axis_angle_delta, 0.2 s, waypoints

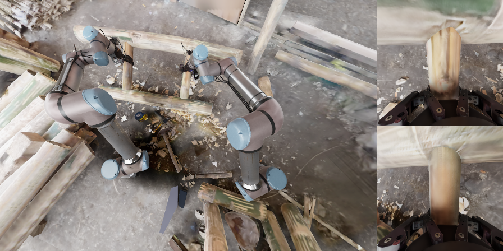R 699 67 145, 26 29 -92, 0 -95 -30, 65. L 773 519 146, 19 -21 -96, -23 -96 16, 65. Camera 82 7 969, 25 3 -97, 5 -100 -2

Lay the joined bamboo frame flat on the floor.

right position: 1.2 0.5 -1.4; rotation: 0.16 0.98 -0.11 4.6; gripper: 2.4
left position: 1.3 0.5 -1.8; rotation: 0.26 0.96 0.00 4.8; gripper: 2.5
